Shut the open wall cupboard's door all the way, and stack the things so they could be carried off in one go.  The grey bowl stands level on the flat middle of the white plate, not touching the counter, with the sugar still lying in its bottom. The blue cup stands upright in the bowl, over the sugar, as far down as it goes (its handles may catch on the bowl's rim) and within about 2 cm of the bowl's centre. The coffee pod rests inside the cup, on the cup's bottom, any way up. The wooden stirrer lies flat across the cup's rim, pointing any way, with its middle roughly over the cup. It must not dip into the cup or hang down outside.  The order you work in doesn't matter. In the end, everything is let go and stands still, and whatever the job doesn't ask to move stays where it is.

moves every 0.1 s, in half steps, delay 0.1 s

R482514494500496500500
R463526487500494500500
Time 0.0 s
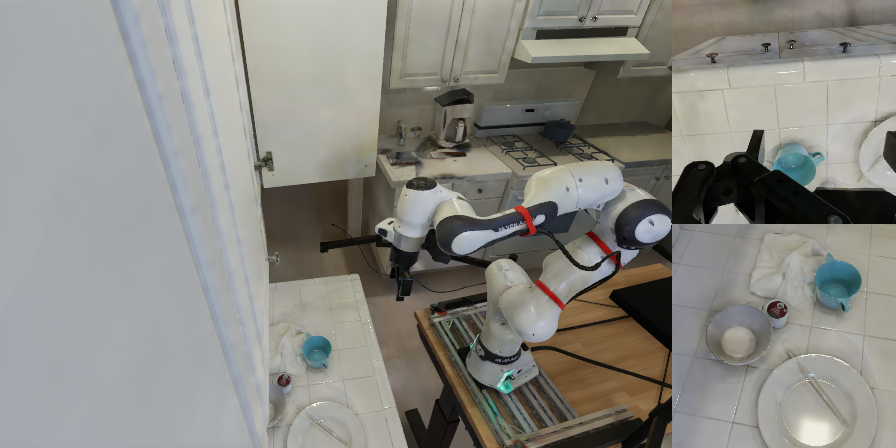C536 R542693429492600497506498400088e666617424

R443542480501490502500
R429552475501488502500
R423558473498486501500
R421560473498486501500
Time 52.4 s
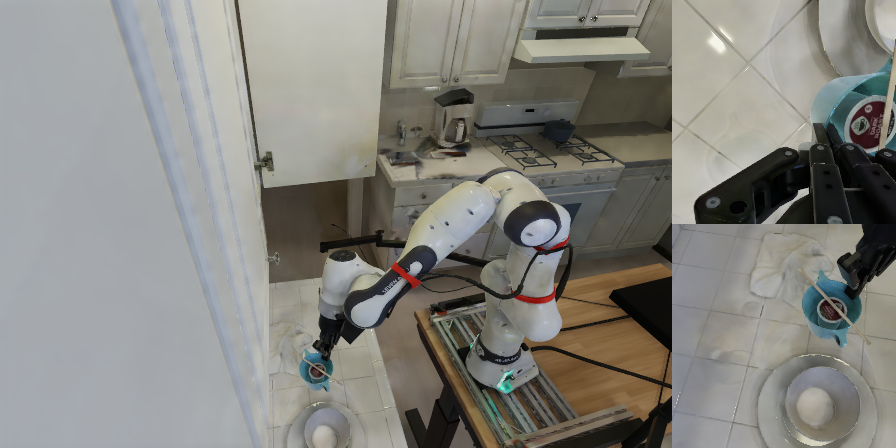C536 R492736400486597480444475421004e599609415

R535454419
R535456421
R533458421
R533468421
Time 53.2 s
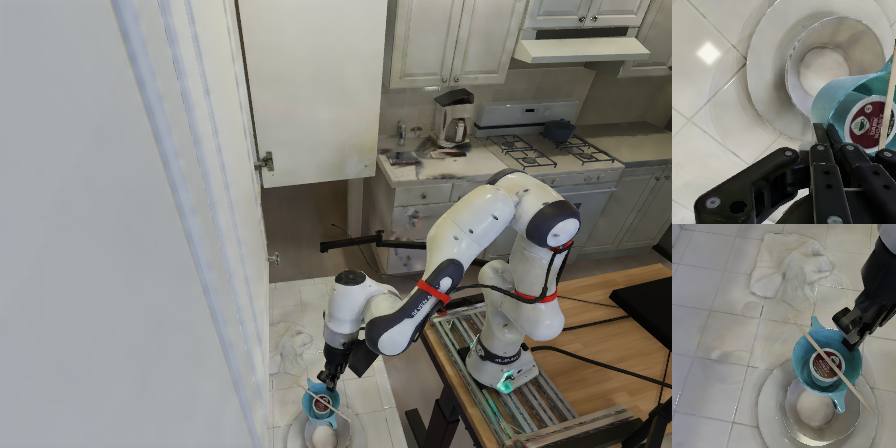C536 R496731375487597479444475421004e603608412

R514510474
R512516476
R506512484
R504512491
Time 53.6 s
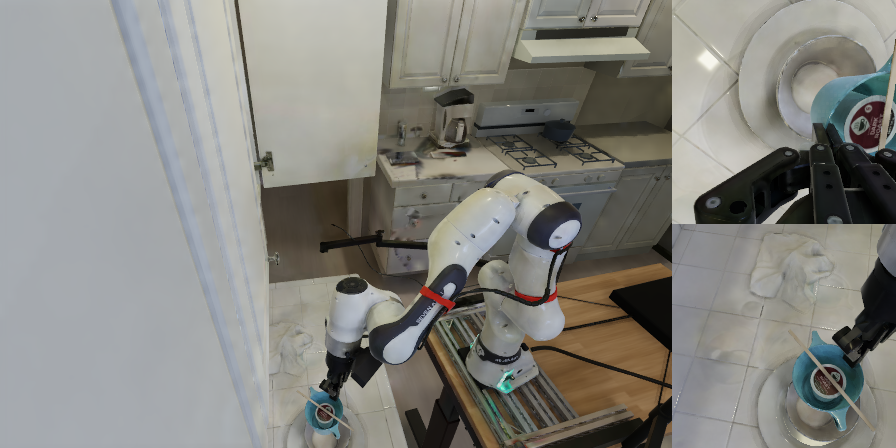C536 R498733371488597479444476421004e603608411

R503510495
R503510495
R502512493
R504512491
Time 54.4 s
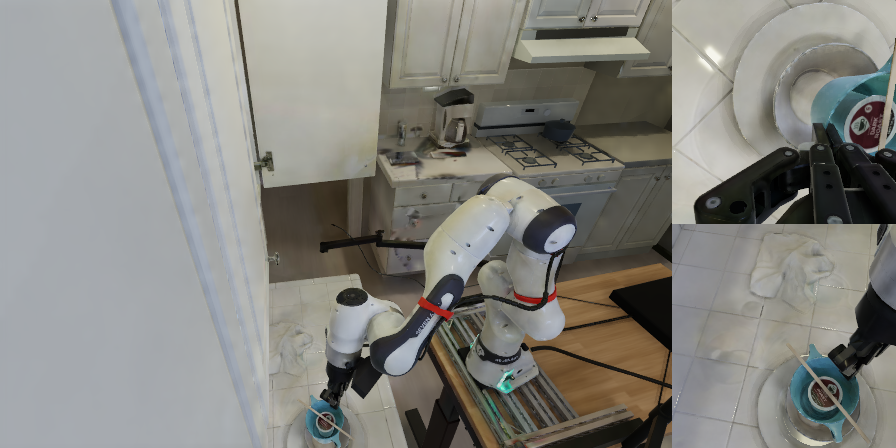C536 R498737369488597480444477420004e599610409

R504494499
R504494499
R504494499
R504494499
R504494501
R503494505
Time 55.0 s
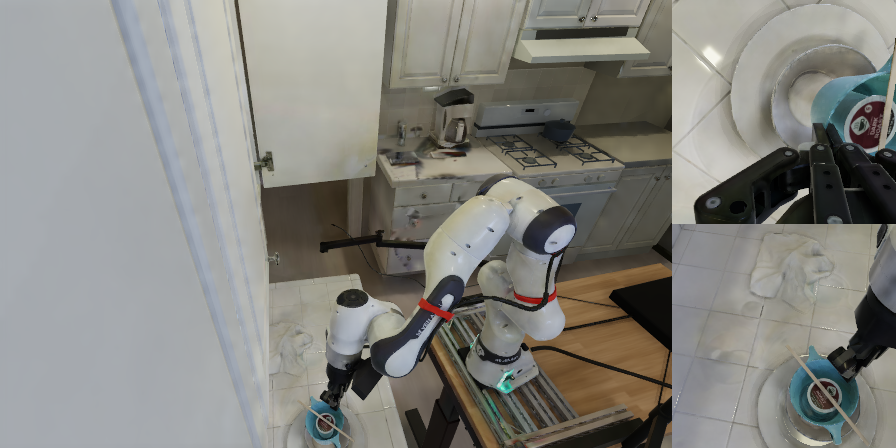C536 R498737368488597480444476421004e599610409

R502494508
R502494508
R502494508
R503494505
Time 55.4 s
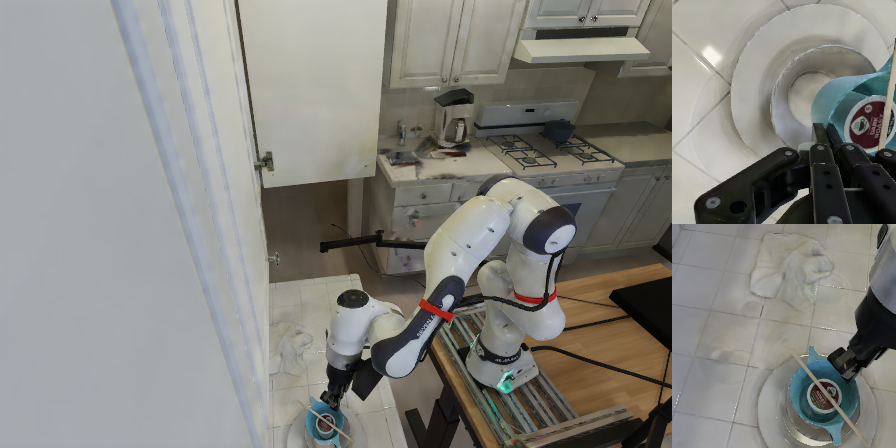C536 R498738368488597480444477421004e599610409

R503494505
R508496508
R514498513
R516500514
R516498512
R511494510
R508492508
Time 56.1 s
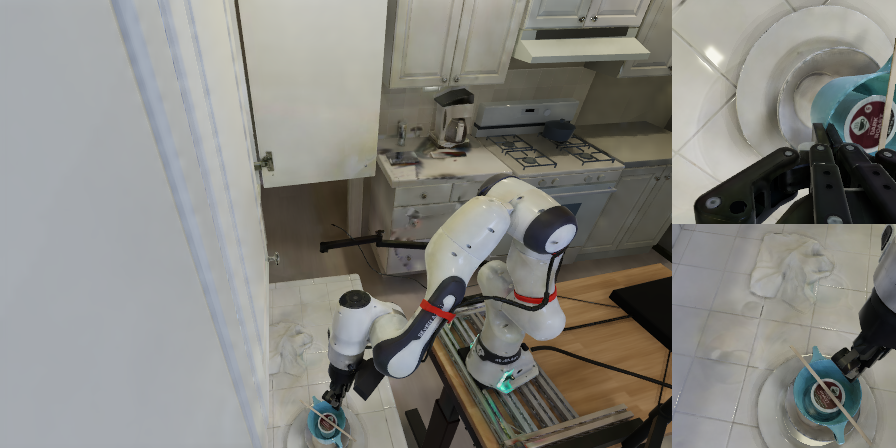C536 R500739369488597481443477421004e600609409

R506490507
R504492507
R504492507
R504492507
R503492505
R503492505
R503492505
R503492505
R503492505
R503494505
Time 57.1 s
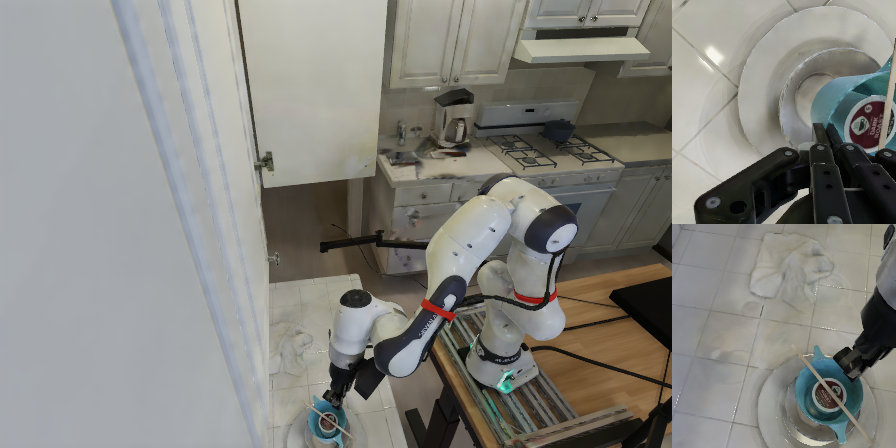C536 R500738369487597481443477421004e600609409

R505496505
R505498503
hold
hold
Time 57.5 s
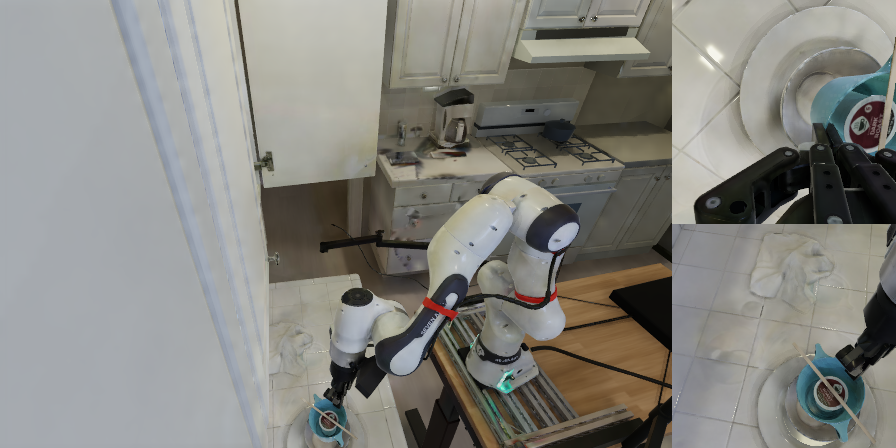C536 R500737369487597481443477421004e601609409

R501518502
R501532502
R498536501
R496542499
R493542496
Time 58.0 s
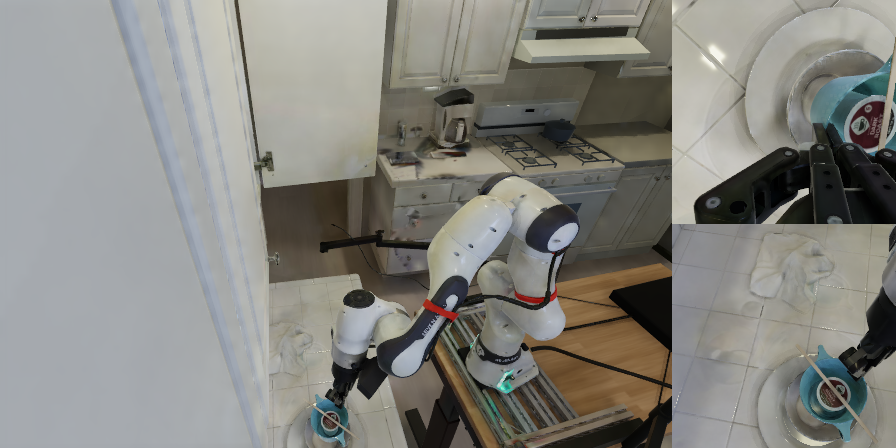C536 R501740370487597482444478421004e600609409

R492540494
R492536492
R492534492
R491532490
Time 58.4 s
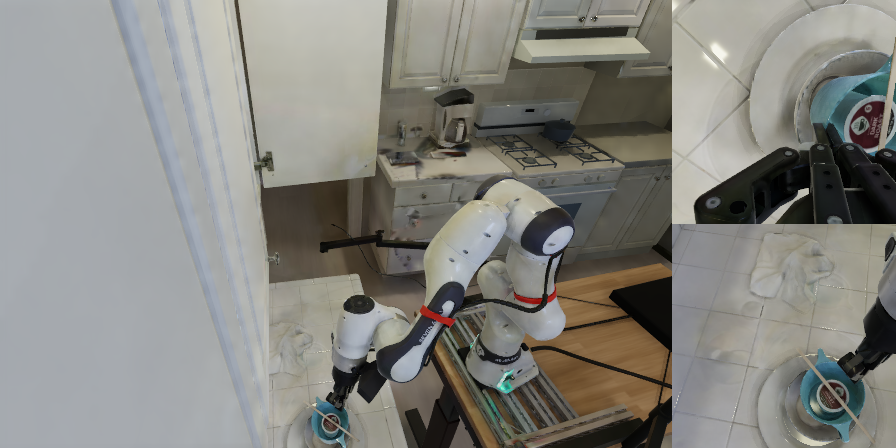C536 R501744371487598482444478420004e598610408

R491532490
R491530490
R493524489
R493518489
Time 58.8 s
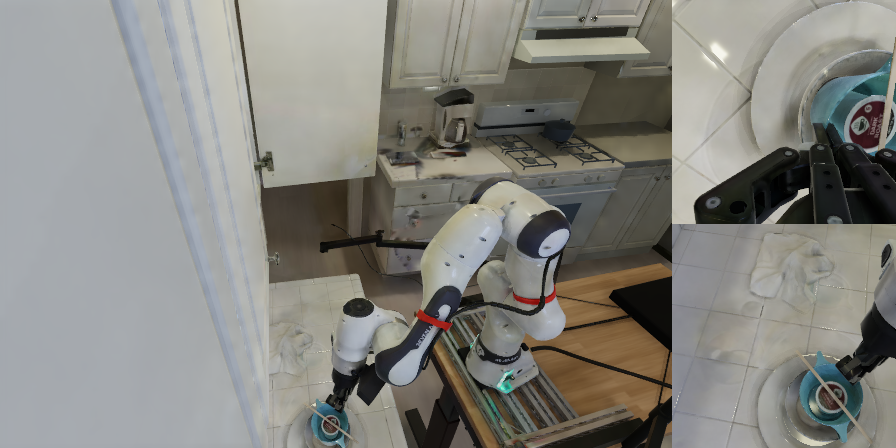C536 R501747371487598483444478420004e596611407

R493512487
R493510487
R493510487
R493510487
R493510487
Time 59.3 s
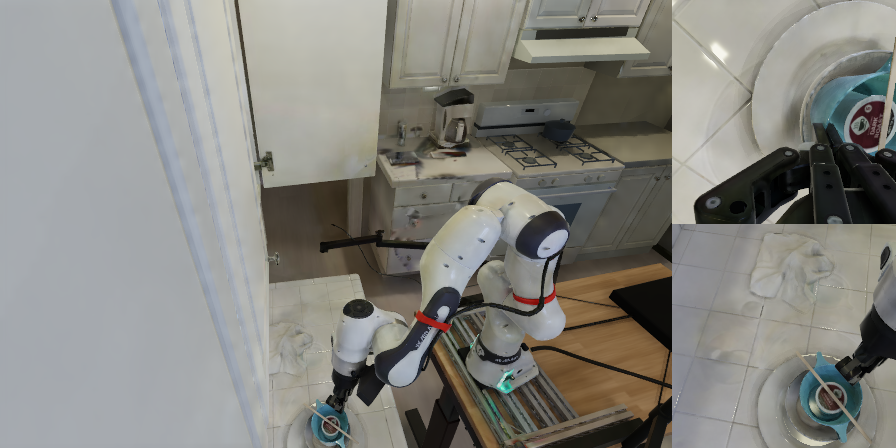C536 R501748371487598482444478420004e595611407

R493510489
R492508494
R491504498
R492500500
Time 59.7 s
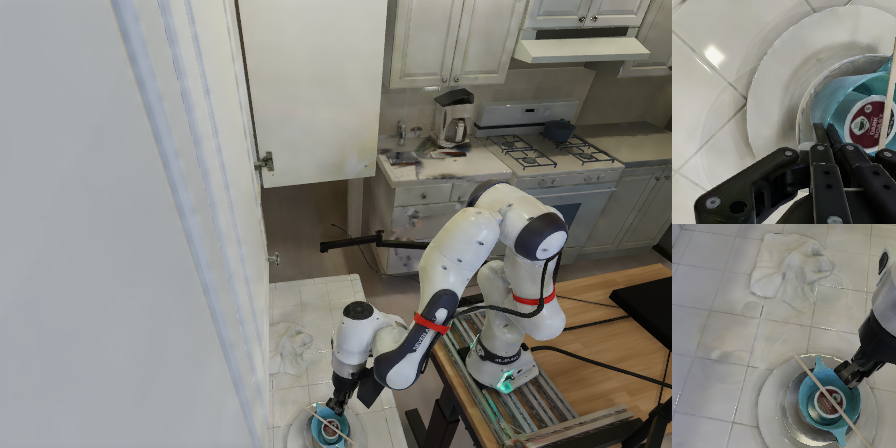C536 R501749369487597481444477420004e594612406

R494500502
hold
hold
R503500503
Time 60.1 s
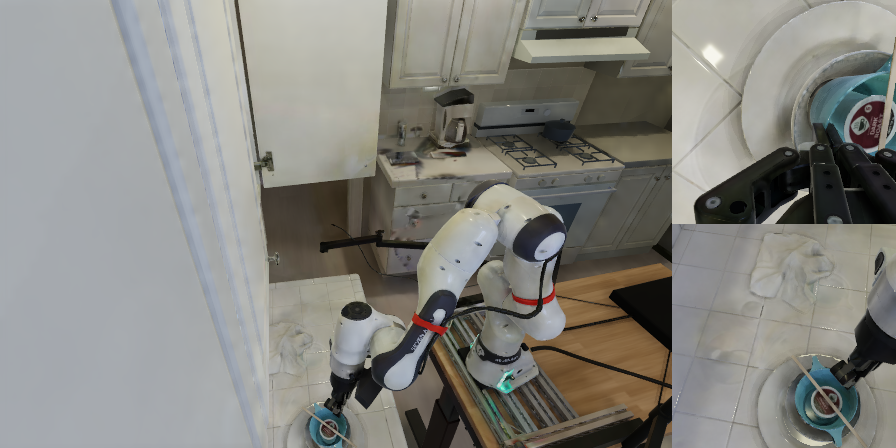C536 R500749369487597481444477421004e594612406

R503500503
R503500503
R503500503
R503500503
R503500503
R504500501
R504500501500498500519
R504500499500498500519
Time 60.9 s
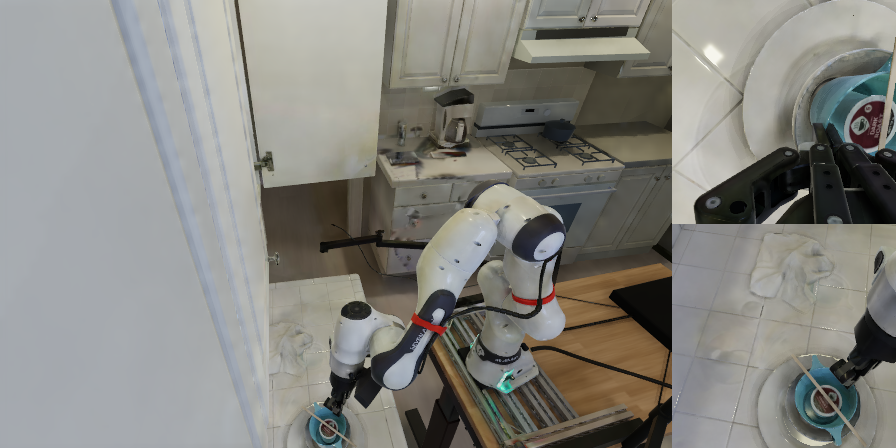C536 R500749370487597481444477420005e593612406

R504500499500500500517
R504500501500500500508
hold
hold
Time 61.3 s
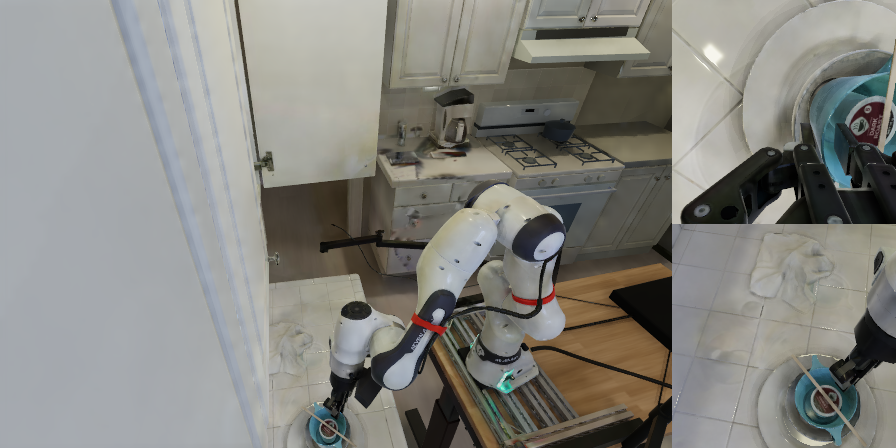C536 R500749370487597481444477420022e593612406

hold
R504500501
R504500501
R504500501
R504500501
R504500501
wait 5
R505474505
R511450510
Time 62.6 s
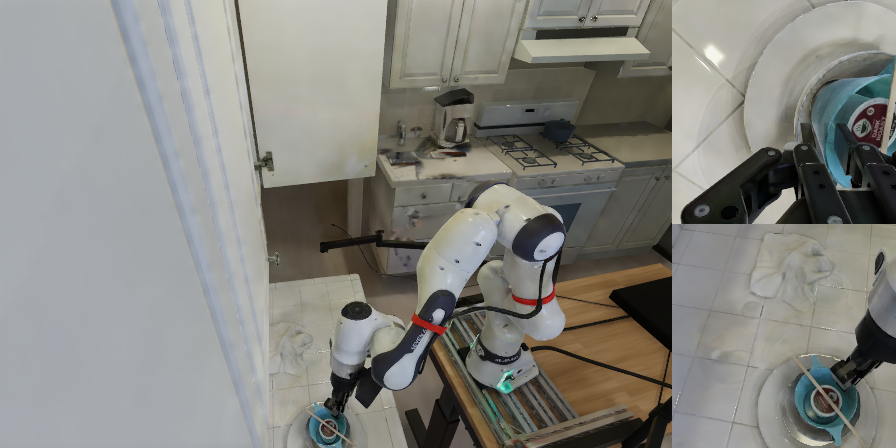C536 R500749370487597481444477420022e595611407

R521414524
R533384539
R542372572505496503500
R548368597508494506500
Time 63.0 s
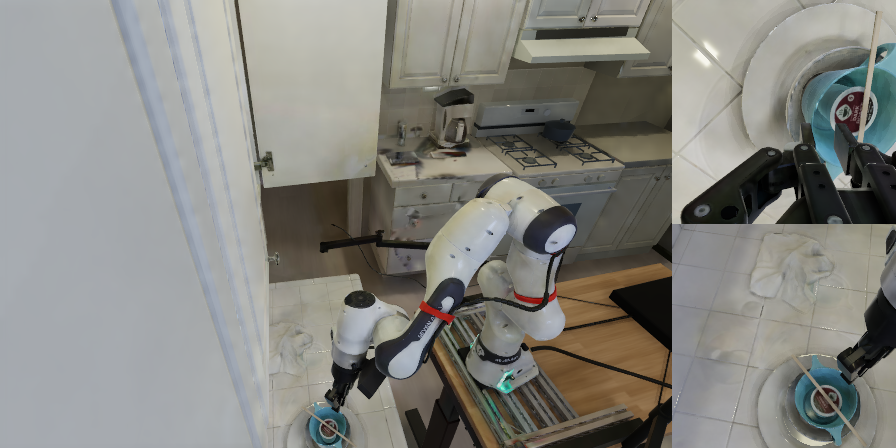C536 R501736372484597479446474420022e604609411

R554378618509490510494
R558388627511488510494
R559396631511486512491
R557400632512484513500
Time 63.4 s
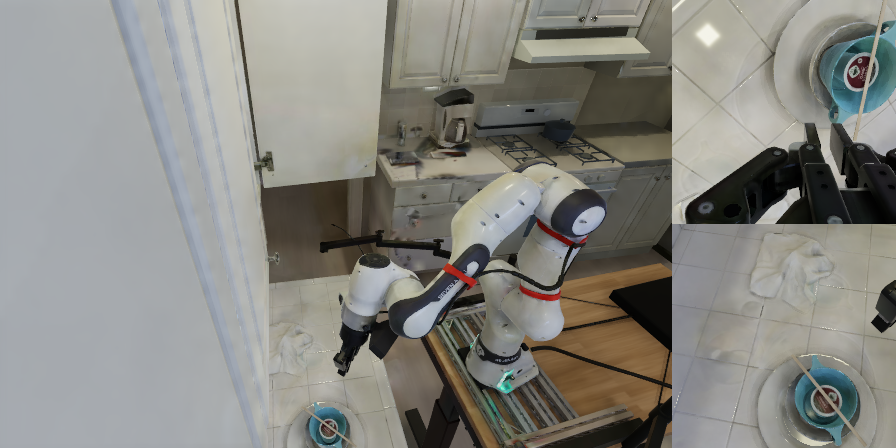C536 R505719389478596481452473417016e624606419

R555400630510484514494
R555400630510484514500
R555400630510484514495
R556402628512484515500
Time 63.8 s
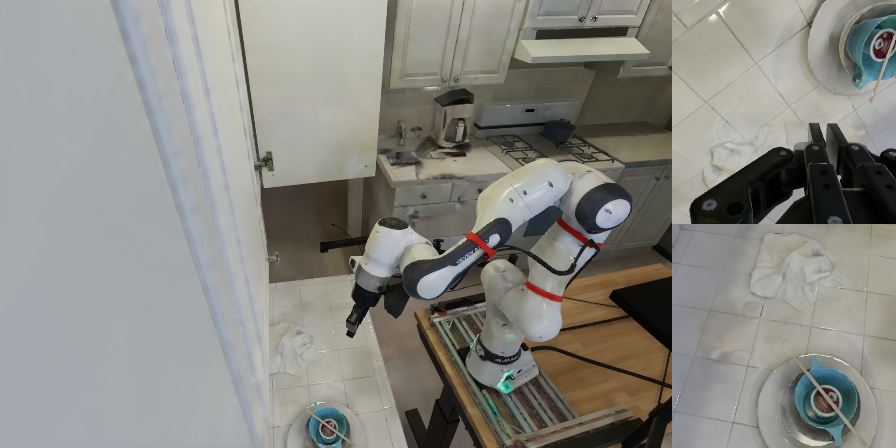C536 R510704408471594483461472412009e643608425

R556404628512482515495
R558404627512482515500
R561406629510482516500
R561406629511482518500
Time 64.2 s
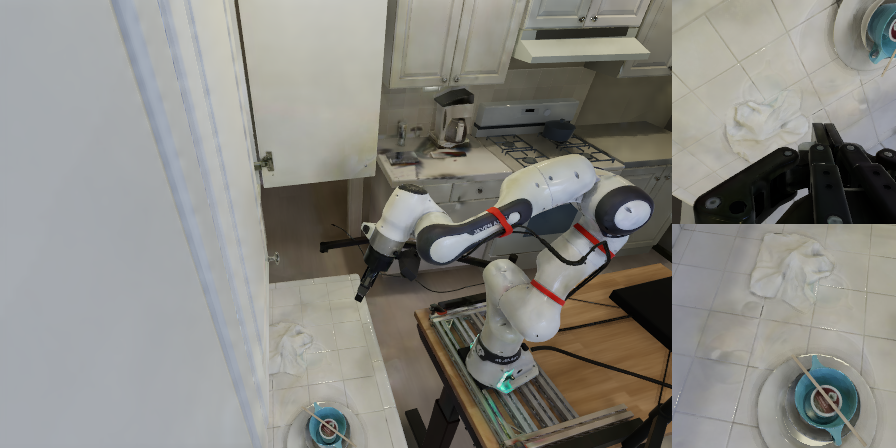C536 R517689425462591484472472408004e659614428

R561406629513482517500
R561406631513482517500
R561406631513482517490
R562406633513482517496
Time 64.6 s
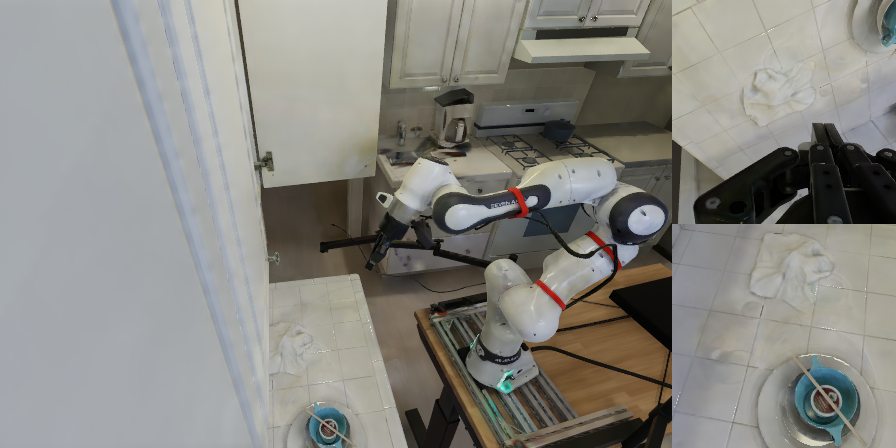C536 R524675443453586484484473405004e672622429

R564408634513482517497
R566410636513482517500
R568412635515482517500
R568414635515482517500
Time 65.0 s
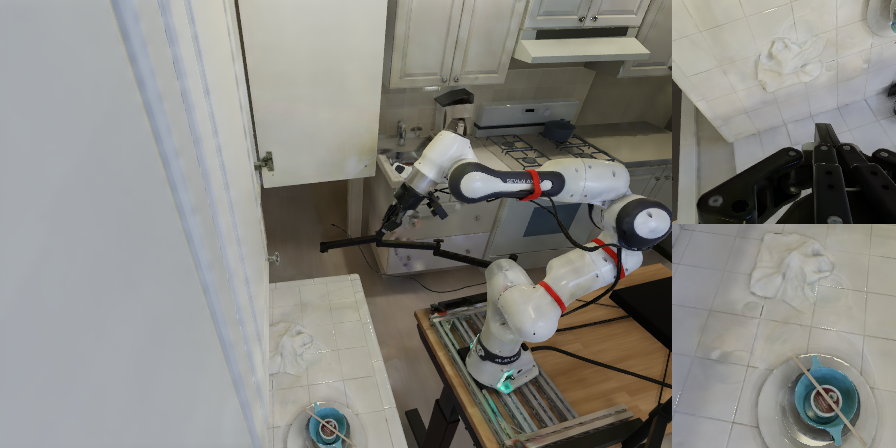C536 R532661460443580483497477403000e680630431

R568416635515482517500
R568418633512482515500
R561428623512482513500
R550438613509484512500
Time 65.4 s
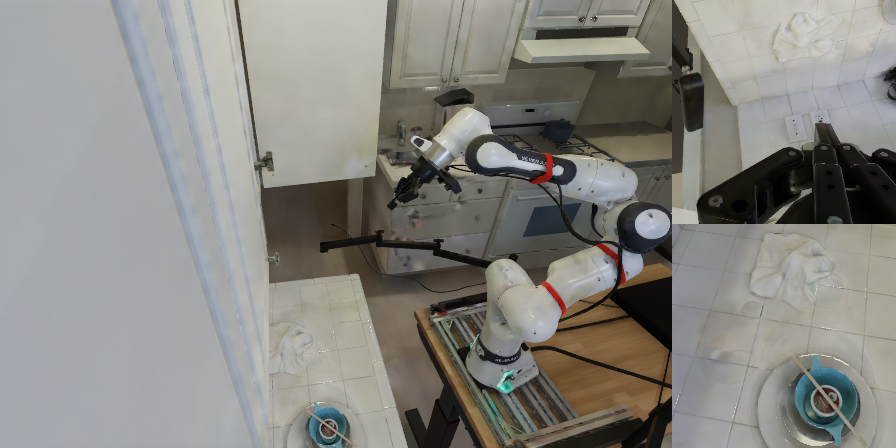C536 R542647478434573482508483402000e685636434

R537450604508484508500
R530458600508486506500
R524462601507488504500
R521464604507488504500
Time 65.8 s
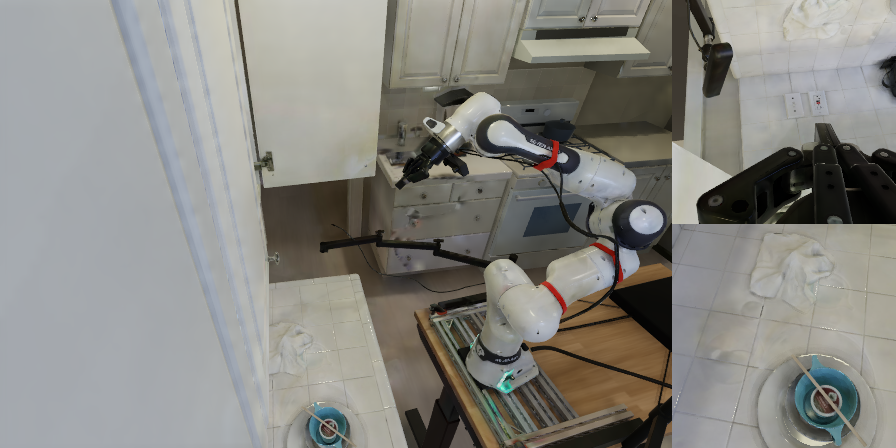C536 R548639490429567479517488402000e686639440

R518468609507490502500
R515472612507490502500
R509478615508492500500
R504480617508492500500
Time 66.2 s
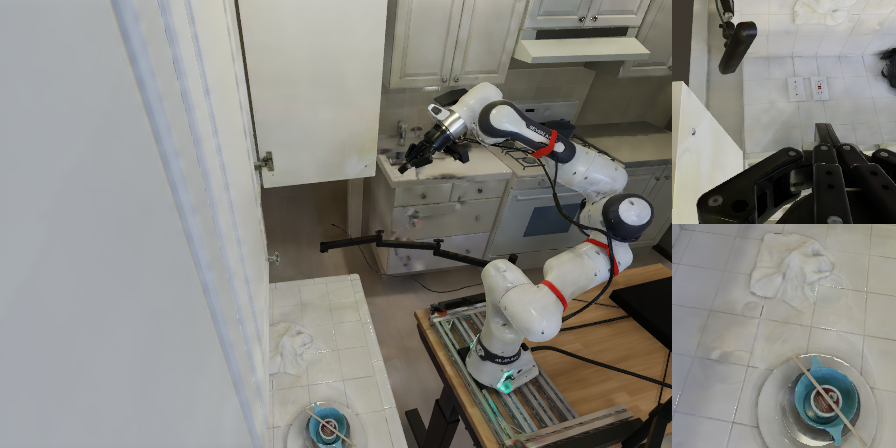C536 R550632502425562476524492403000e683640448

R496486619508492498500
R492488620507494496500
R486492621507494494500
R482494622507496494500
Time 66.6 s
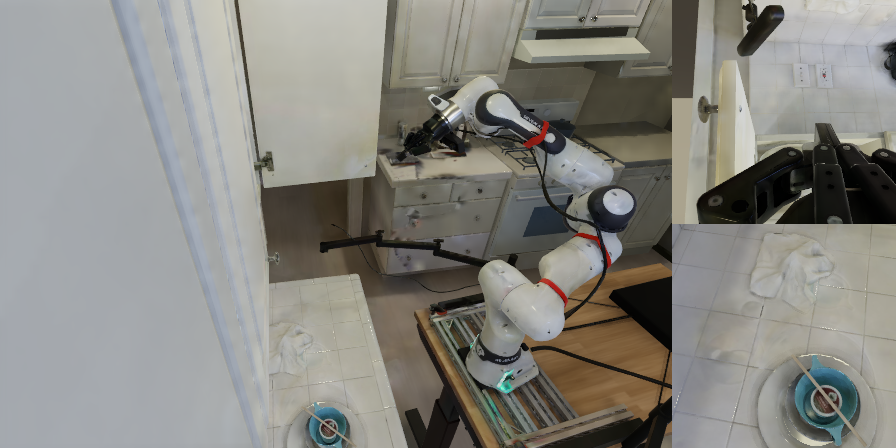C536 R550629516423558473529495404000e678641457

R478498622508498492500
R476500622508498492500
R473504619508498490500
R473504610508500490500
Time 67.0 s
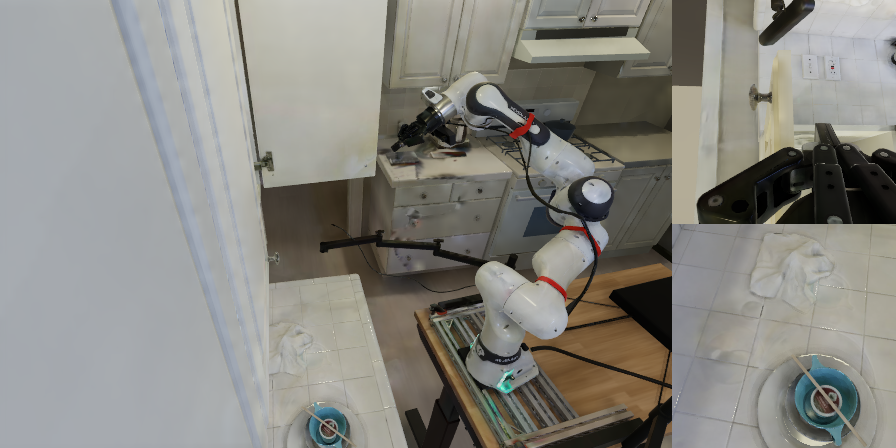C536 R546628530421555471532497405000e670642466

R480504590509500487500
R485504578509502487500
R490502571509502487500
R492504566509504487500
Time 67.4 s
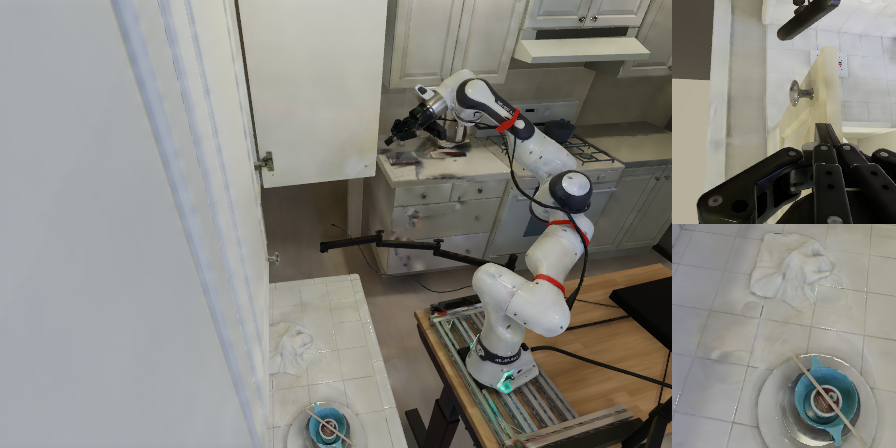C536 R543627540421553470534498406000e662642474

R495506559509504485500
R495506551509504485500
R498506540509504485500
R497506538509504485500
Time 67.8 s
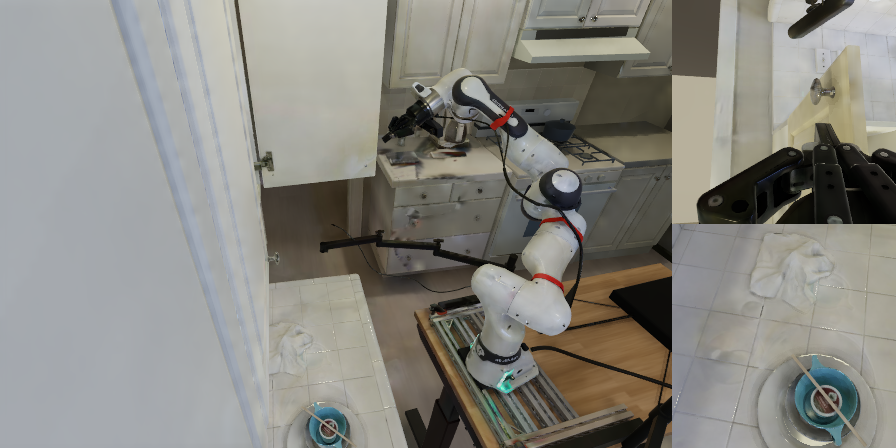C536 R541627545420552470535499406000e657643477

R499508537509504485500
R498508540509504485500
R498508540507504486500
R499508535506504484500
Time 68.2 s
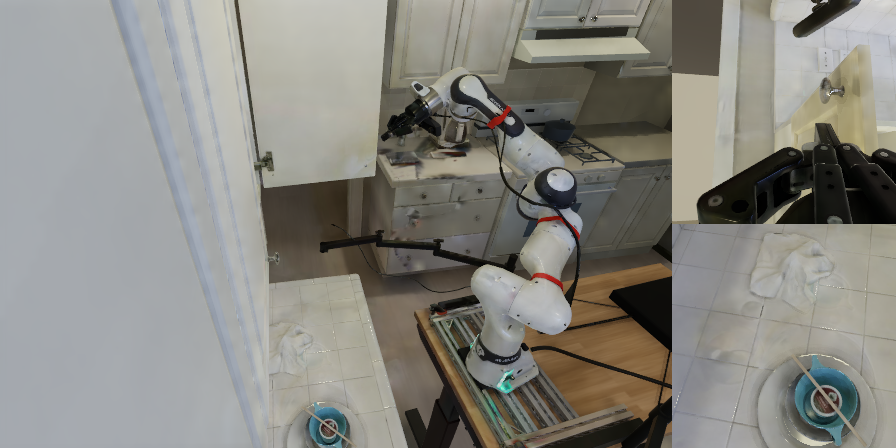C536 R540627548420552470535499406000e655643478

R501508529508504483500
R502508524508504483500
R503506520509506485500
R505508519509506485500
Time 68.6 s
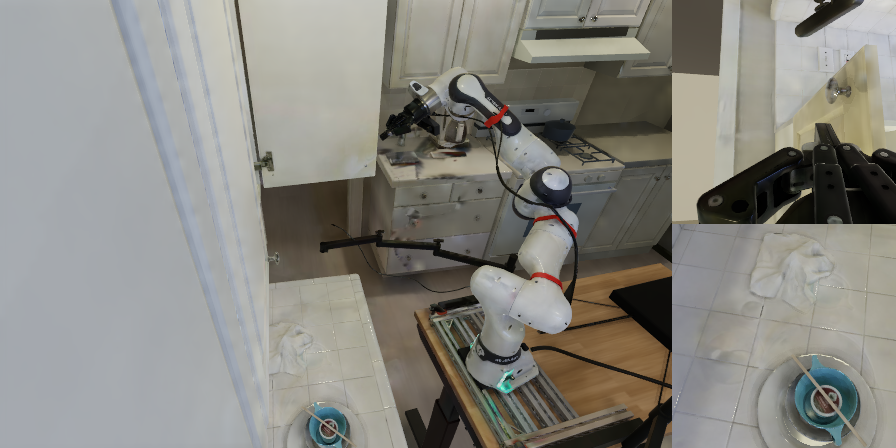C536 R540627549420552469536499407000e653643479

R505508519508506483500
R505508519508506483500
R505508519508506483500
R505510517508506483500
R505510517508506483500
R502506516507506488500
R502504514505504488500
